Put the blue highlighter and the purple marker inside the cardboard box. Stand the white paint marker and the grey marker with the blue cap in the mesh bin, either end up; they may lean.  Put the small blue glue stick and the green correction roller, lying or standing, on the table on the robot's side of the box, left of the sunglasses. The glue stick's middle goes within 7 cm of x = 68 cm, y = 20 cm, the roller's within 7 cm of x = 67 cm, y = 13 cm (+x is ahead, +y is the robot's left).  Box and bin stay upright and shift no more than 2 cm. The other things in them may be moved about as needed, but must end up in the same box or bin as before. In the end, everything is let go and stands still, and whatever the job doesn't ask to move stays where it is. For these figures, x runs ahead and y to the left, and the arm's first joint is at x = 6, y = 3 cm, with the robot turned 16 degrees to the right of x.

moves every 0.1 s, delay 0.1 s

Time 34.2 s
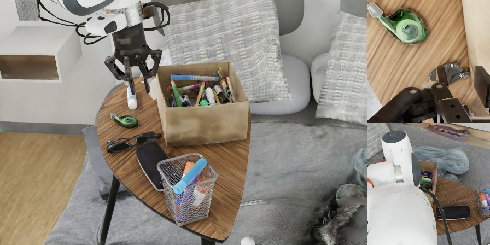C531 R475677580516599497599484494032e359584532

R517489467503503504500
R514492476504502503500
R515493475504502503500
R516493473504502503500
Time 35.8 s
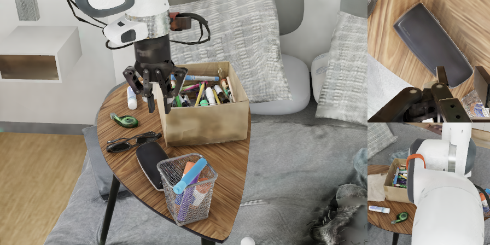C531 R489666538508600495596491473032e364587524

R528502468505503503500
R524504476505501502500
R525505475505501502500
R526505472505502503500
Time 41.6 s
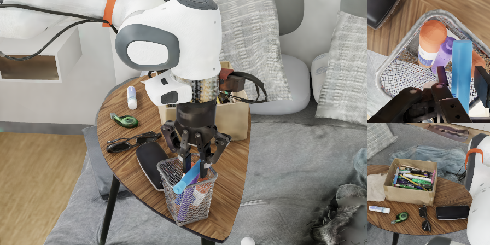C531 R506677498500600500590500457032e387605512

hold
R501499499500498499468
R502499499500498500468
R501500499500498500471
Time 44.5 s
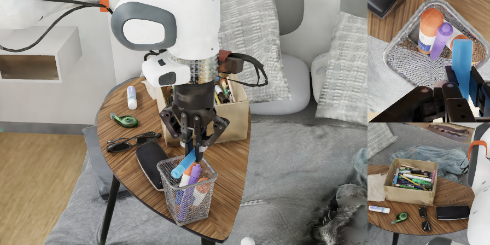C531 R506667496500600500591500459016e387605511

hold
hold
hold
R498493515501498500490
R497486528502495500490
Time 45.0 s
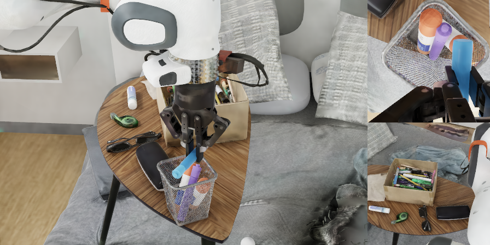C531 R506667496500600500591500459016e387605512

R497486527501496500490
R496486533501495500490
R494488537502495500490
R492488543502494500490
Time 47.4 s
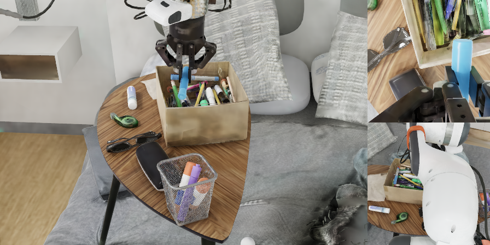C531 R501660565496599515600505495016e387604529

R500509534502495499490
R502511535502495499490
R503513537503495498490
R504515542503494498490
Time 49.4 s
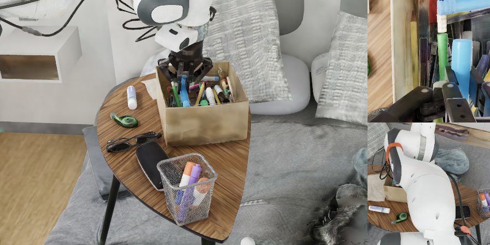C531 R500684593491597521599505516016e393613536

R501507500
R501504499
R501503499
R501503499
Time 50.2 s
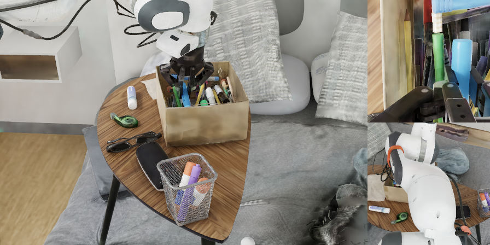C531 R501687594493597522599504515016e393613536

R497497499
R498498499
R499498499
hold
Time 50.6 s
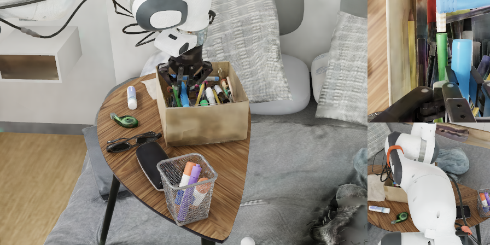C531 R500686593493597522599504515016e392612536

hold
hold
hold
R501501501501500500514
R501501501501500500512
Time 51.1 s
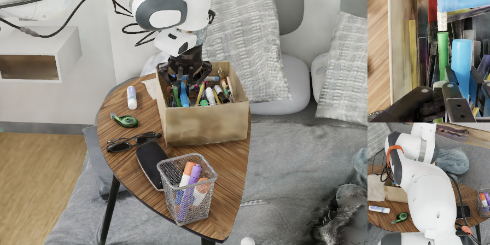C531 R500686593493597522599504515016e392612535

R501501500500500500512
hold
hold
hold
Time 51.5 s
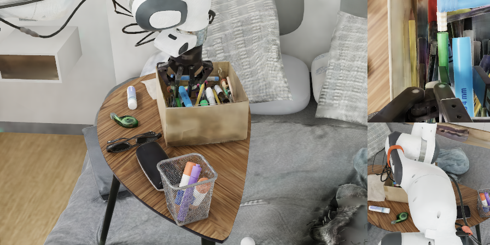C531 R500686593493597522599504515028e392612535

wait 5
R501485498499500499500
R501470496497501499500
R501466482495503499525
R499467467493504500525
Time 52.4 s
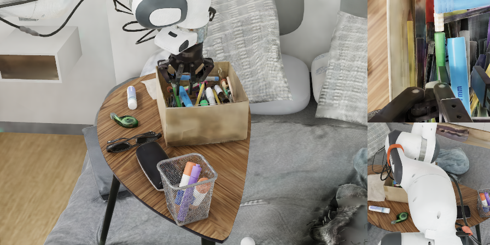C531 R501683593494597522599503515030e392611535

R499474455491506500523
R498483461492506501513
R498488458492506501500
R496491456491506501500
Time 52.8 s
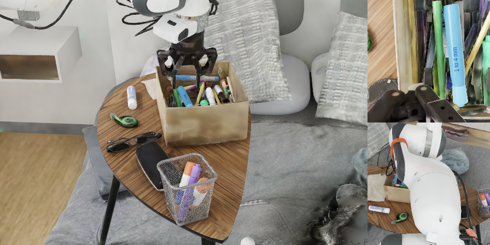C531 R502675583496598518599502512054e390608533

R496491450490507501500
R494492460492506502500
R493492458492506502500
R492492456491506501500
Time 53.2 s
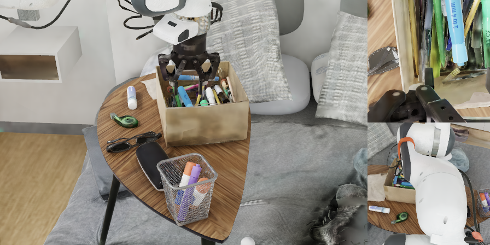C531 R503673572497599513600502508053e389607531

R493492450490507501500
R492493460492506501500
R491492458492506501500
R491493456491506501500
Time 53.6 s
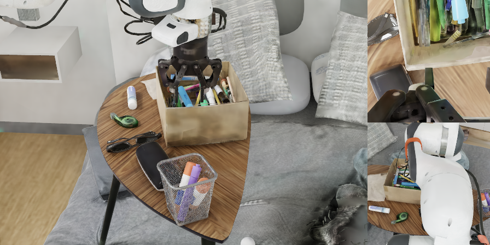C531 R504672559498600506600502504053e387605529

R492492450490507501500
R492493460492506501500
R492493459492506501500
R492494457492506501500
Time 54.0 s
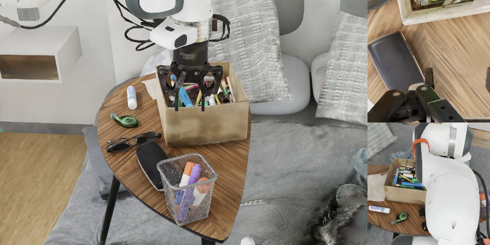C531 R504671548499600501600501500053e386603527

R492494451491507501500
R492494461493506501500
R492494460492506501500
R492495458492506501500
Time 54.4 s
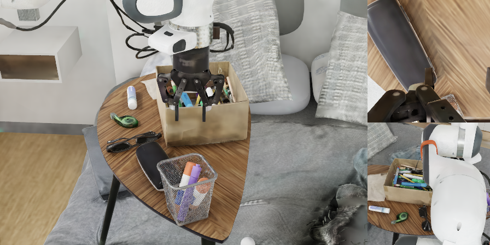C531 R504670536499600495600501495053e385602524

R492495453491506501500
R492495462493505501500
R493496461493505501500
R493496459492505501500
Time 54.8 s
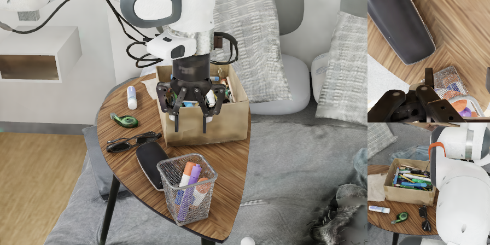C531 R504670523499599489600500490053e385602522

R494497458492505501500
R494497463493505501500
R494501469494504501500
R495505476494504500500
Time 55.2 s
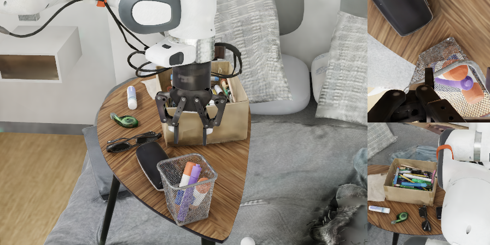C531 R504670513498599484599500487053e385602521

R496507480494503500500
R497507484495503500500
R498506486495503499500
R500504488496503499500
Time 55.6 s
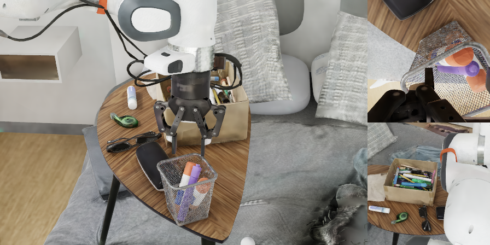C531 R503673507497598480599501485053e385602520

R500504488496503499500
R500503489496504498500
R501504489496504498500
R501503491497503498500
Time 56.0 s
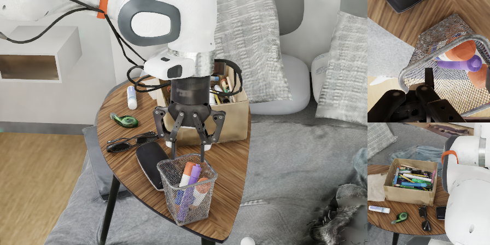C531 R503675505497598479599500484053e385602520

R500501493497503499500
R500499495497503499500
R501498496497502499500
R501499496498502499500
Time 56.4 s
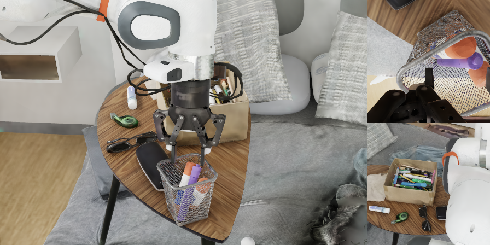C531 R503675503497598478599500484053e385602519

R501499497498502499500
R501499497
R501499498
hold
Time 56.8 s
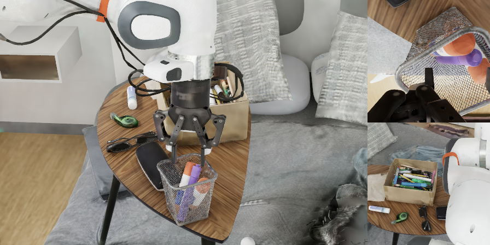C531 R503675503497597477598499482053e385602519

hold
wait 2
R499503501
R499507501
R498509501500500501500
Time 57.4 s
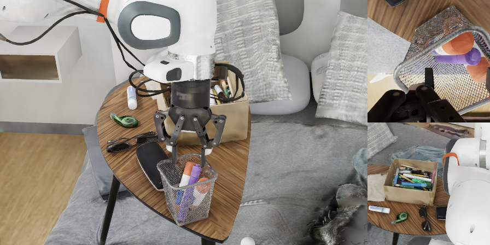C531 R503676502497597477598499482053e385602519

R498509501
R499509502500500502500
R501509504
R502507504
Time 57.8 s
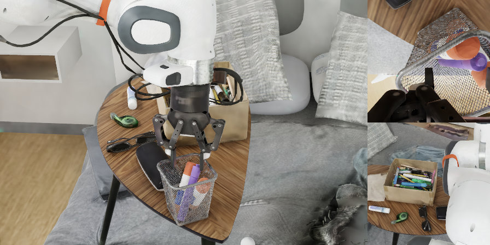C531 R502678503496597477598500482053e385602519

R502507503
R502506502
R502505501
R503504501
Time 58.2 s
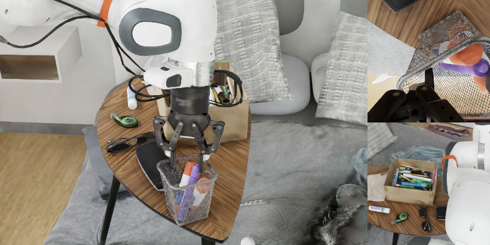C531 R502679503495597477598500482053e385602520

R503503501
R503503501
R503503501
R503502501
R503501501
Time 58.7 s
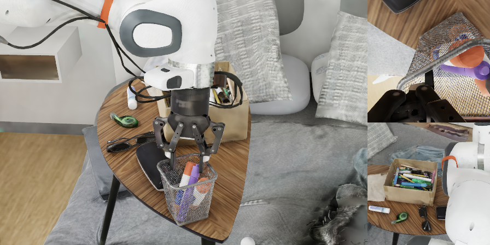C531 R502680503495597477598501482053e386603520

R503500501
R503499501
R502499500
hold
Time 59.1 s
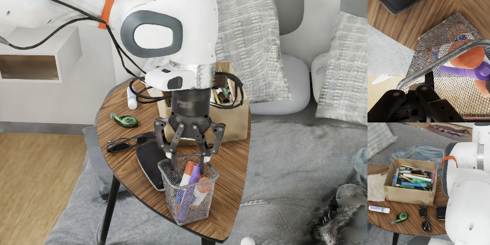C531 R503680504495597477598500482053e386603520

hold
hold
hold
hold
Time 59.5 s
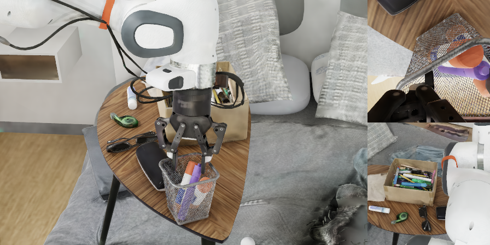C531 R503680503496597477598500482053e386603520

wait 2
R499500500500500501460
R499500500500500501460
R499500500500500501460
R498500500500500501460
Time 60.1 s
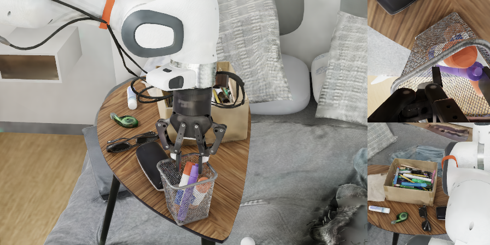C531 R504680503496597477598500482036e386603520

R497501501500500501469
R498501501500500501478
R499500501500500501486
R500501500500500500487
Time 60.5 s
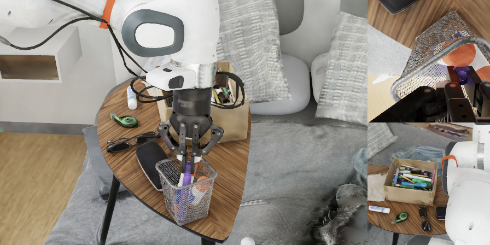C531 R503680503495597476598501482013e386604520

R500501500500500500487
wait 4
R500495500
R500489500
R500477500
R500465500
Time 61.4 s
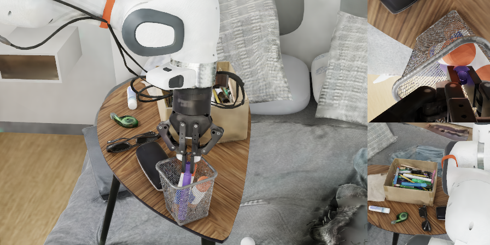C531 R503678503494597476598501481012e386604520

R500451501
R500441501
R500435501
R501433500
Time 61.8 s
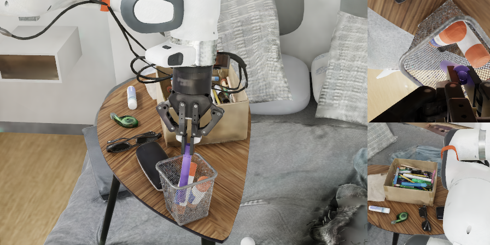C531 R502664503494597476598501480012e387604521

R502454500
R505475500
R506494500
R505502499
